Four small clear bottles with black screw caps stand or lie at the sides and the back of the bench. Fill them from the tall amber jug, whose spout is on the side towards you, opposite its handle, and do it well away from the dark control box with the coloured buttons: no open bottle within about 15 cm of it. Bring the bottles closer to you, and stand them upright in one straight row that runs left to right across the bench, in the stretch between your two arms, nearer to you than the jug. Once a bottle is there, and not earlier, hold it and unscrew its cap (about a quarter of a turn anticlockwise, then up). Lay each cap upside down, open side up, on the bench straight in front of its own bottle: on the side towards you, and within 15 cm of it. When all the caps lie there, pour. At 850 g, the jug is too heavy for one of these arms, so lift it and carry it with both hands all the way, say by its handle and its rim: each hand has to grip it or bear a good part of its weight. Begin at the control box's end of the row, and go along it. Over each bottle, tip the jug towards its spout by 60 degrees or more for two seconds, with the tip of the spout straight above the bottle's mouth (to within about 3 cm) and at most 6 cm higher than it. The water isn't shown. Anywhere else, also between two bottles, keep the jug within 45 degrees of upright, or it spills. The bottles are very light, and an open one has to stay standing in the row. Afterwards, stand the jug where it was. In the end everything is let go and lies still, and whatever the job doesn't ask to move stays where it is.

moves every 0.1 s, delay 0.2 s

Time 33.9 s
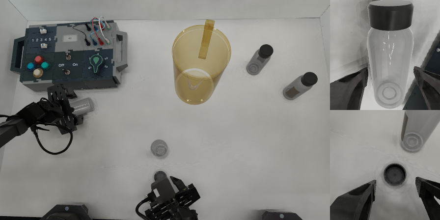C575 R492698245468575557588500548055 L418705308509595529473474593067

L504503500
L504503500
L503503499
hold
hold
hold
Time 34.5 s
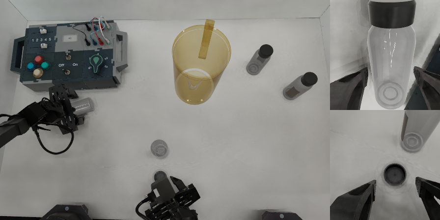C575 R492698245468575557588500548055 L419706308510595529473475593067

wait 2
L500501500500500500467
L500501500500500500467
L500500500500500500481
L500499500500500500487
L500500500500500500488
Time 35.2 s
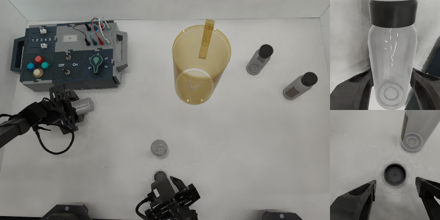C575 R492698245468575557588500548055 L419706308510595529473475593048

L500500500500500500488
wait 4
L500490500
L500480500
L502466500499498499490
L504456501497497499490
L510463496491490497490
L514473491485484496490
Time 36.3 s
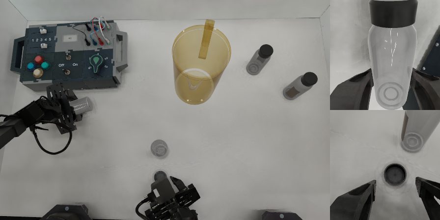C575 R492698245468575557587500548055 L420700307510596526471478593047

L519485486478478495490
L521490484474475494490
L523495483472474493490
L524499481471472493490
L525499480471471492490
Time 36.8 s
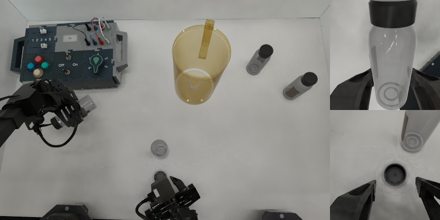C575 R492698245468575557587500548055 L427692302514599501441508580047

L526499481471471492490
R497487498496499505512 L527498481471471491490
R494473496492498511512 L527498481470471491490
R489448495487496520507 L527497482471470491490
R487432495483495525500 L526497483471470491490
